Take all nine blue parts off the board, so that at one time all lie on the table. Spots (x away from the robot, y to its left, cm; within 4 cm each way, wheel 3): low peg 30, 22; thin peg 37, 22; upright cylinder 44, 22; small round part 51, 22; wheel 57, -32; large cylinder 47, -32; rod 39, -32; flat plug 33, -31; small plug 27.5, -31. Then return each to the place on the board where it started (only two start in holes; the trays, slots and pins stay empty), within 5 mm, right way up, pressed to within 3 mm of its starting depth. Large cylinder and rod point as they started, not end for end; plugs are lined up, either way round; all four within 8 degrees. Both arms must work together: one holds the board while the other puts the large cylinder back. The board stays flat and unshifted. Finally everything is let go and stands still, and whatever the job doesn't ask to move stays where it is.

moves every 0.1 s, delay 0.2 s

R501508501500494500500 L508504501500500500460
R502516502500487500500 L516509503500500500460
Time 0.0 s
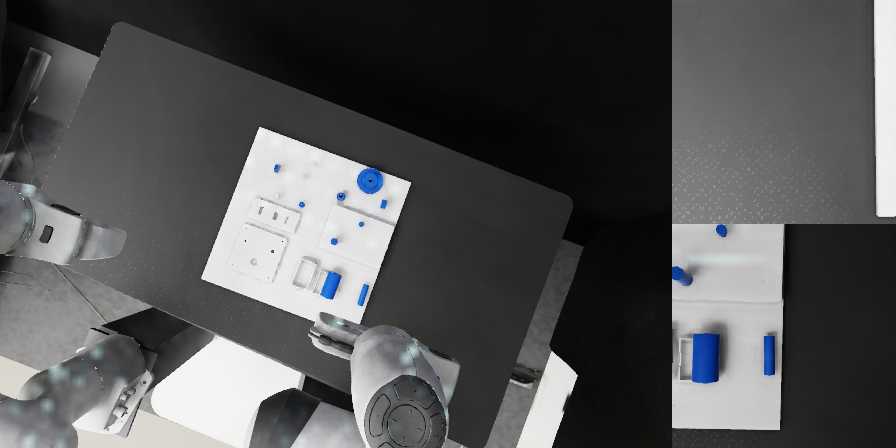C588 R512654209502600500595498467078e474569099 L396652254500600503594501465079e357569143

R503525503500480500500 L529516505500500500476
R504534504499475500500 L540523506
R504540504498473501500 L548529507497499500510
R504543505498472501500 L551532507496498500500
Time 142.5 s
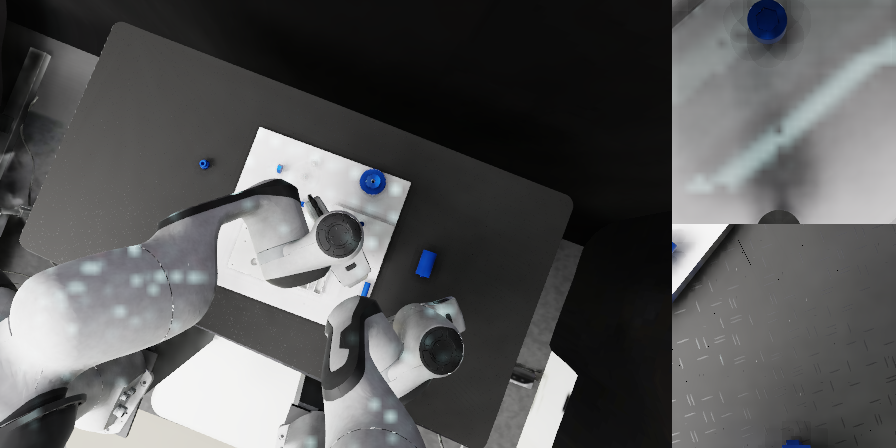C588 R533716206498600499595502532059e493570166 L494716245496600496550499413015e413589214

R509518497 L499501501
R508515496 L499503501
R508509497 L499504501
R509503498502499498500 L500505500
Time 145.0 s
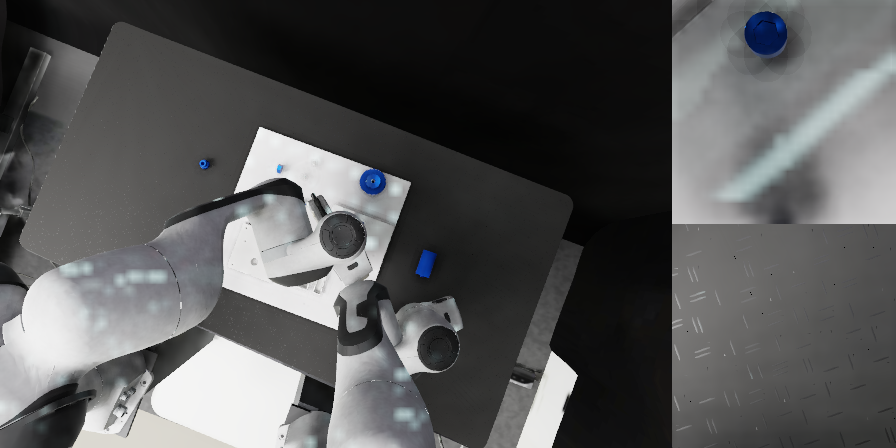C588 R535724205499600500594501533059e497576175 L495718246496600498548500413015e415591215

L498506498502498497490
L498504498502498497490
L498503498501498498490
L498502498501498498490
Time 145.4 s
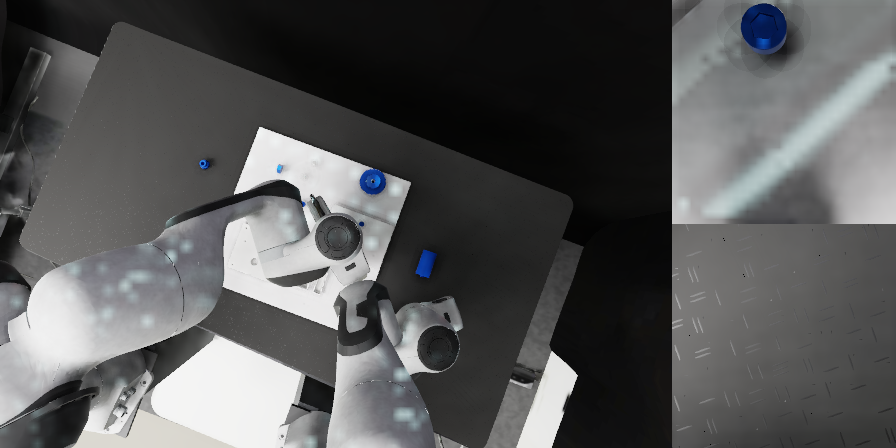C588 R535724205499600500594501533059e497576175 L495720246498600499548500412015e415591215

L498502498501498498490
L498502498501498498490
L498502498
L498502498
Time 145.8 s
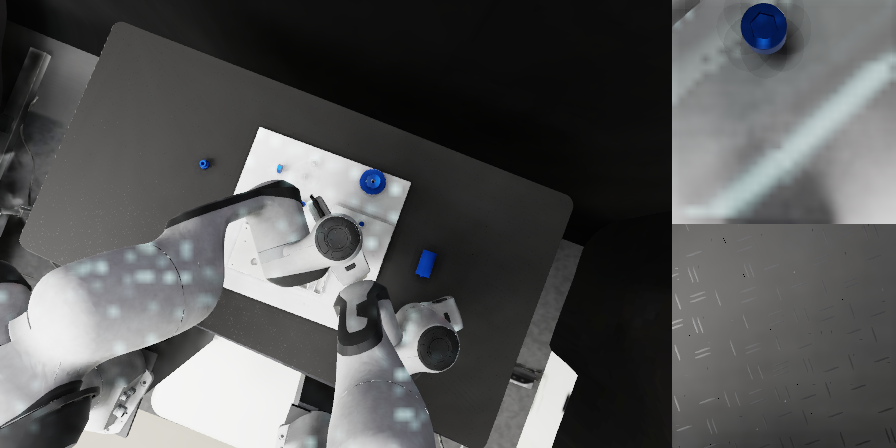C588 R535724205499600500594501533059e497576175 L495720246498600499548500412015e415591215

L498502498
R500500500500500500460 L498498498501498498523
R500500500500500500460 L498495498501499498523
R500500500500500500460 L498495498501499498522
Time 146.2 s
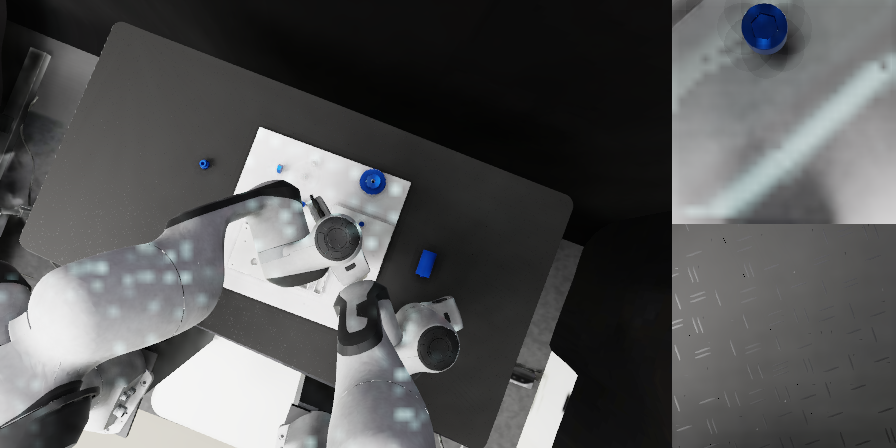C588 R535724205499600500594501533059e497576175 L495720246498600499548500413015e415591215

R500500500500500500478 L497495498
R499492498500500500490 L496495498
R498484497500500500490 L496495498
R498472497500500500490 L495487497
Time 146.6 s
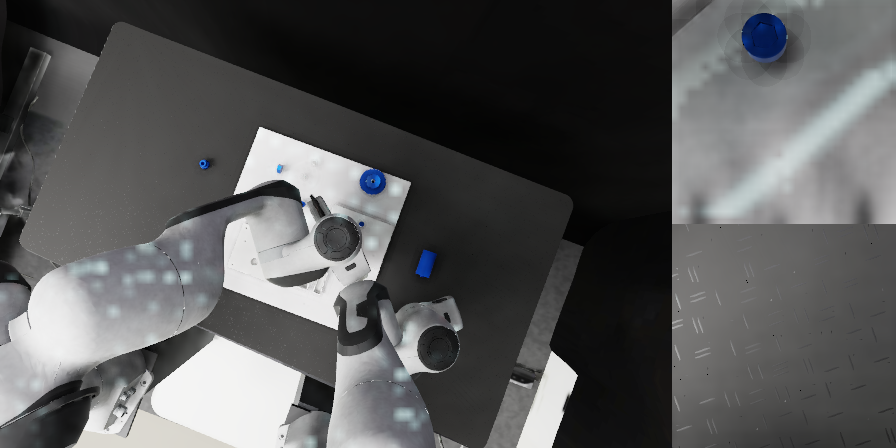C588 R535724205499600500594501533011e497576175 L496720246500600499549500413038e415591215

R495460498 L493478496
R489459499 L492464496
R484462499502501504490 L491452496
R481474505502502505490 L478453501499496500500
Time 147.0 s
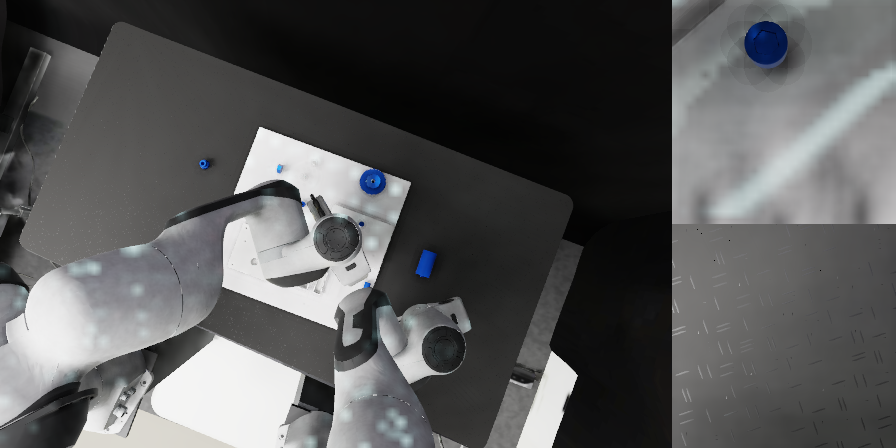C588 R539719205503600498594498534011e495573171 L496718246500600500549500413038e414590215

R481485512501503504490 L466459507498493501500
R482493525500506503490 L454473513497490500500
R483497536498509502490 L448484515497488500500
R484498545498512502490 L448492515497488500500
